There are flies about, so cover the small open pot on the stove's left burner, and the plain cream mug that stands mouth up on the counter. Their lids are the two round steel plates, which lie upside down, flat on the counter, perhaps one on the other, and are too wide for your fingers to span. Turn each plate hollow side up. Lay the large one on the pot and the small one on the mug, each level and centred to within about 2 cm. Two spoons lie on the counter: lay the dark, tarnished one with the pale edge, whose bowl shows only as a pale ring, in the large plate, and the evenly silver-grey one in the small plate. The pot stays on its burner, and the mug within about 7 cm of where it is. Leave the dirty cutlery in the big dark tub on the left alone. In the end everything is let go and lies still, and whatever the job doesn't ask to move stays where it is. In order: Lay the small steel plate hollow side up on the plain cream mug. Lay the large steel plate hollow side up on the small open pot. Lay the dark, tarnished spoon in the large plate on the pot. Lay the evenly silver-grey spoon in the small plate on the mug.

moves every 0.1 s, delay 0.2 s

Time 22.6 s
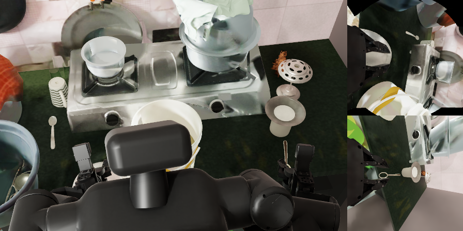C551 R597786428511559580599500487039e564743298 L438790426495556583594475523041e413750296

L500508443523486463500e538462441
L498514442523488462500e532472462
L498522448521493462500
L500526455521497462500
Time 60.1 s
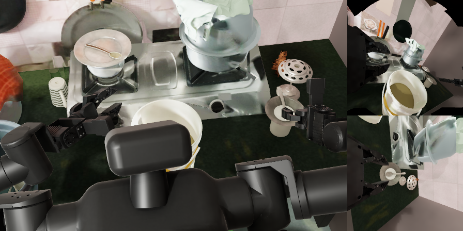C551 R601759462497565576600500504059e618664347 L459726448549531581524585454040e364708339

hold
hold
hold
hold
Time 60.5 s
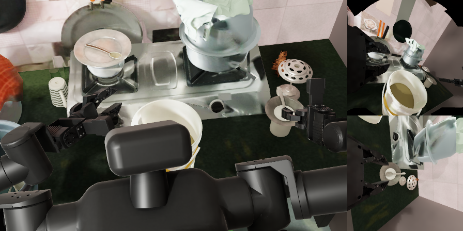C551 R601759462497565576600500504059e618664347 L459726448549531581524585454040e364708339

done
